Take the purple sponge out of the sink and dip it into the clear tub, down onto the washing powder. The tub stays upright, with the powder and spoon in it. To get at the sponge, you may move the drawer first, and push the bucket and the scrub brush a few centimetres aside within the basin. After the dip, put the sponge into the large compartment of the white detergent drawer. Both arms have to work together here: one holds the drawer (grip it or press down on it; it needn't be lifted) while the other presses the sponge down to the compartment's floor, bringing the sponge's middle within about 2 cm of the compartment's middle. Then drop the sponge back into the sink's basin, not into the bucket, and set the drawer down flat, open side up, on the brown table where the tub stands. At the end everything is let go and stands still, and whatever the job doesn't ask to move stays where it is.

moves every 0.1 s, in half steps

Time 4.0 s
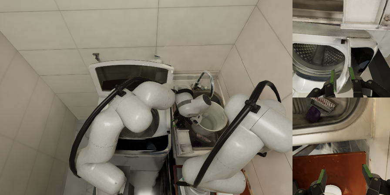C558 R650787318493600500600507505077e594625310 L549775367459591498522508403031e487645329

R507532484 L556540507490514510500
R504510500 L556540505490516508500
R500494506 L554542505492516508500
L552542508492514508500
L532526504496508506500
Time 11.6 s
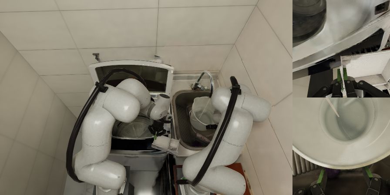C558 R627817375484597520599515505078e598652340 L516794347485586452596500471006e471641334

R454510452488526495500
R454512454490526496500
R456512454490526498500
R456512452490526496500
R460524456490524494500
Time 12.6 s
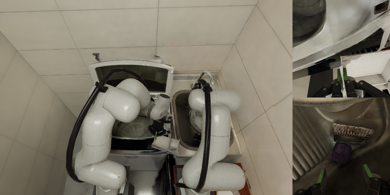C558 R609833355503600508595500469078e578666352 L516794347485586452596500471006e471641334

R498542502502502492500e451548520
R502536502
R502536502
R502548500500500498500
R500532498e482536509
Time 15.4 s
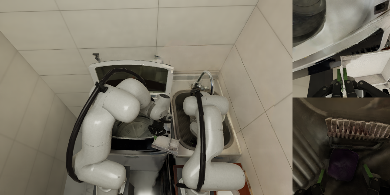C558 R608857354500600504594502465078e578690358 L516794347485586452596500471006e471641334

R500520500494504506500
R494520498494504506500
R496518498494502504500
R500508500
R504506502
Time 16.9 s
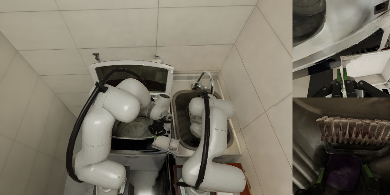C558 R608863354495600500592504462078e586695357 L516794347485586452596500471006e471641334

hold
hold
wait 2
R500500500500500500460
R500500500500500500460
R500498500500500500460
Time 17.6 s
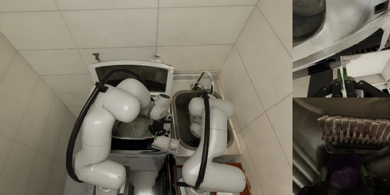C558 R608863354495600500592505462063e585694357 L516794347485586452596500471006e471641334

R500498500500500500460
R498480504506496494460
R498458506511492485460
R496434508511492483460
R492426506509494488490
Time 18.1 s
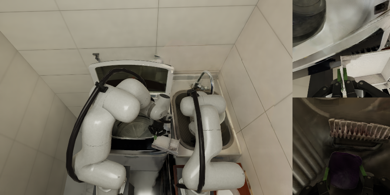C558 R607853355503600505594499467061e573687357 L516794347485586452596500471006e471641334

R500428504508494492490
R510454502508496494490
R504454500e479460489
R500446498500502498490
R498424500500504498490
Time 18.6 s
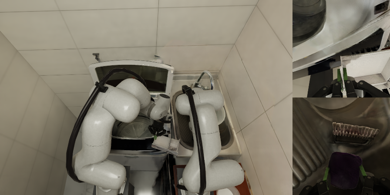C558 R607838355507599509595496468061e565674354 L516794347485586452596500471006e471641334

R500446502
R506454498502504496490
R508448494502508492490
R504424498503510488490
R498444502504504492490e469456473
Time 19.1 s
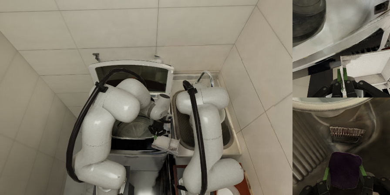C558 R608823356514599510592491462061e563660348 L516794347485586452596500471006e471641334

R502454498502504494490 L516500491500494500494
R508448496502510492490 L531502483500490500494
R510424500504510490490e476444459 L541504478502488498494
R502444502504506494490 L527506485502492500494
R503456486502506494490 L525506485500492500494
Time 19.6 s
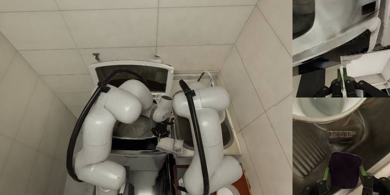C558 R609809355520597511589486456061e558648340 L523794343489587451598500479006e473641333

R513450477500508492490 L533506482500488500494
R517430479502508492490 L545506478500488498494
R516440467502506498490 L553506471500486498494
R526460451498506500490 L559506469500480500494
R531480436e511476479 L563510469500480500494
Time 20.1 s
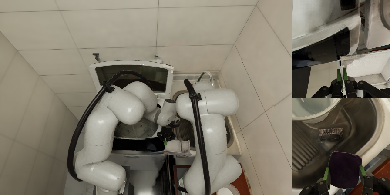C558 R615796345525597509585483450060e559639332 L536795336497587450600500493006e476643333

R527486443498500504490e511482483 L563510467500482500494
R523494439496500506490 L563508469500480498494
R525494439496502506490 L563506469500480498494
R533494442498502504490 L563508469500480498494
R531494438498500506490 L563510469500480500494
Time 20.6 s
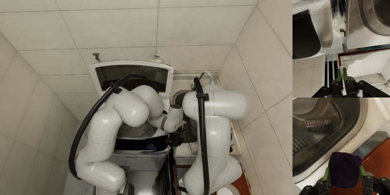C558 R622794329521598506585485450060e565635329 L552796327506586450599499512006e482646333

R525496439496500506490 L565514475500482500494
R527494441496500506490 L567516483500482500494
R529494441496500504490 L570520493500484500494
R529494441496500506490 L566524497500484498494
R527496441496500506490 L566526503500484500494
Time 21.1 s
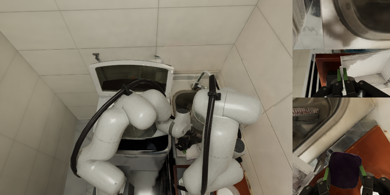C558 R629793312515599501585487450060e574633327 L569801324515586451596499528006e490653334

R529496441498500506490 L564528505502486500494
R523496437496500506490 L568528505502488500494
R519496435494500508490 L568528505500486500494
R513498435494502508490 L554530505500488500494
R511498435494502510490 L542530506500492500494
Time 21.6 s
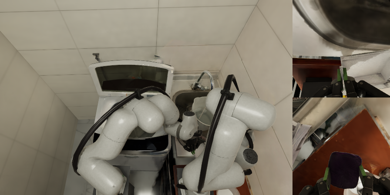C558 R633793295508600497586491449060e584632325 L585807325520586453592499539006e498663334

R503500432490500510490 L522532503
R499502434491502512490 L510534504
R493504432489502513490 L500522504
R489504432489502513490 L500508502
R496502462494500506490
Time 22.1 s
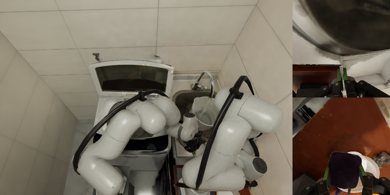C558 R631793278498599488585496448060e592634325 L587812325521586453592500540006e501668335

R496502468494500506490
R496502462492500508490
R492504454492502510490e526512505
R499502476e520506499
R503500484498500502490
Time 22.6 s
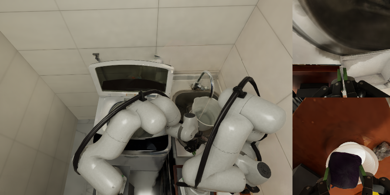C558 R630794270491598483585499448060e596636326 L587812325521586453592499540006e501668334

R499502482496500502490
R497502478496500504490
R499502480496500504490
R501500486
R501502486498500502490
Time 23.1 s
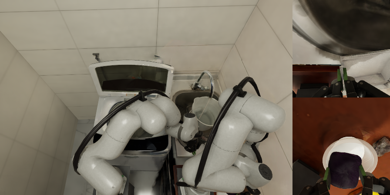C558 R629794266488597481585500447060e597638327 L587812325521586453592499539006e501667334

R499502484
R501502484498500502490
R504500492
R504500498
hold
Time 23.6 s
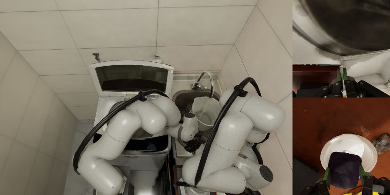C558 R628794264487597480585500447060e599640329 L587812325521586453592499539006e501667334

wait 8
R502524496
R504548492
R503562488
R506554492
R502534498
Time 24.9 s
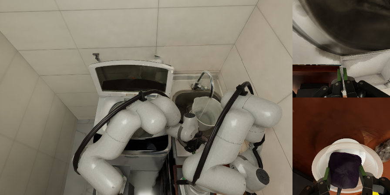C558 R629805261487597480585500447060e607653336 L587812325521586453592499539006e501667334

R498528498
R498526498
R500526498498500500490
R500516498
R498512500e512508497
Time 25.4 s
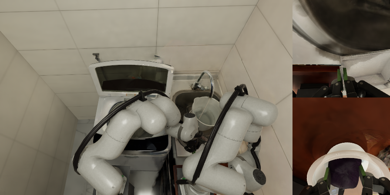C558 R629810261487597479585500448060e610660340 L587812325520586453592500539006e501667334

R498510500e514506495
R500514498
R500516496
R496518498
R496514502
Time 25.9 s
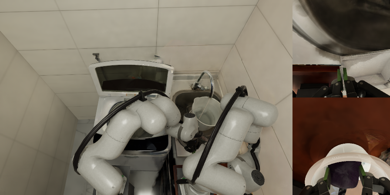C558 R629812260488597478585499448060e611662340 L587812325520586453592500539006e501667334

R500510504
R500508506
R500508506
R500508506
R500508506
R500508506
R500508506
R500508506
R500472506
R500436506
R501404512502508500490
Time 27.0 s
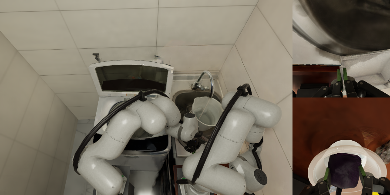C558 R629805260488597478585499447059e609654336 L587812325520586453592500539006e501667334

R497402518504514498490
R501442528504522496490
R504478538504532494490
R508498538502534496490
R510498538504534496490
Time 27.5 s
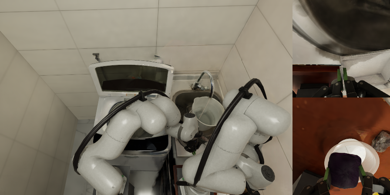C558 R631794269488598485568497427059e599636324 L587812325520586453592500539006e501667334

R508494538504534494490
R508494538504534492490
R506496542504534492490
R506496542504534494490
R504496544504534494490
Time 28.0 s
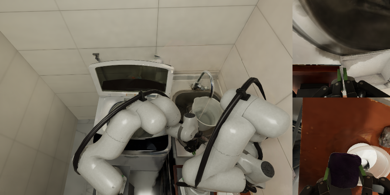C558 R633793279491599492540496409059e595633322 L587812325520586453592500539006e501667334

R502496546504536494490
R492496552502536496490
R485498555502534498490
R473500557500526502490
R466500554498522506490
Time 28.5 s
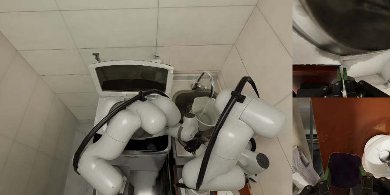C558 R630793293491600497511498401059e589630320 L587812325520586453592500539006e501667334

R460502552498516508490
R454504550498510510490
R452504548497510512490
R454504548497510512490
R454504550498508510490
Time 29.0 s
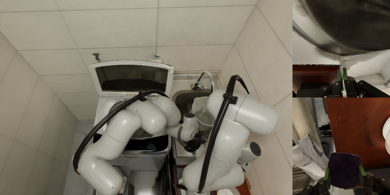C558 R618794306481598496501496400059e582628320 L587812325520586453592500539006e501667334

R454504548498508510490
R454504550496510510490
R456504550496510510490
R456506550498508510490
R456508548499508512490
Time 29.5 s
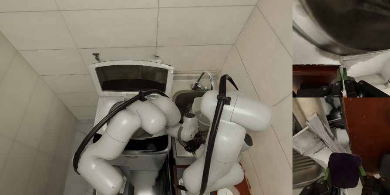C558 R606796319471596496493494400059e577630322 L587812325520586453592500539006e501667334

R462522546498508510490
R468534544496506506490
R480548533
R487546525
R495538516
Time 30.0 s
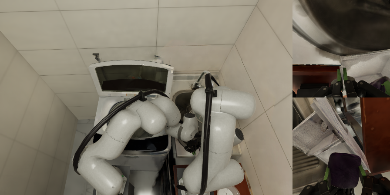C558 R600805328467594495491492401059e573638333 L587812325521586453592499539006e501667334

R497530512
R496526510
R496524508
R496520506
R498512504
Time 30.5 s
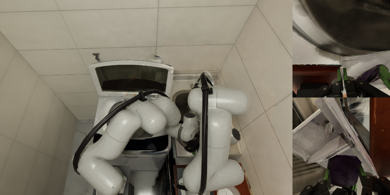C558 R599811330467594496490492401059e572644339 L587812325521586453592499539006e501667334

R498510502e512508507
R496512500e512508507
R496514500
R498514500
R498512500
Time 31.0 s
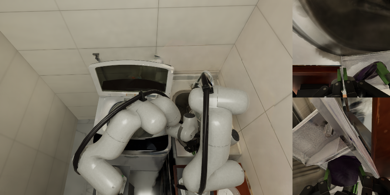C558 R598813330467594496490493401059e573645340 L587813325520586453592500540006e501668334

R500508500
R500506500 L502496500
R500504500 L502496500
R502504500 L502496500
R502504500
R502504500
R502506500
R502506500
R506476502
R508446502
R506442502
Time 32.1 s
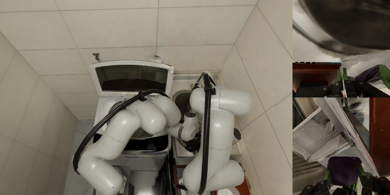C558 R599807330468595496490493401058e574641336 L588811325521586453592499539006e501666334

R504444508 L494512500
R511450514 L496512498
R514456533 L478492497
R514472541 L458468496
R516490545 L437466489500508500494
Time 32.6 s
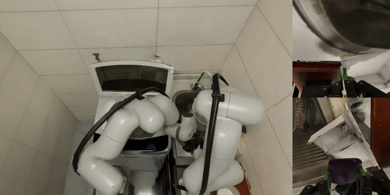C558 R603797337467594497490493401058e575632326 L581809324520586453592500538006e498663334

R520492547 L435478485500516498494
R520492547 L439496477500520500494
R520492545 L439498477500522500494
R518498545 L439496479502522500494
R518504545 L439496479500522500494
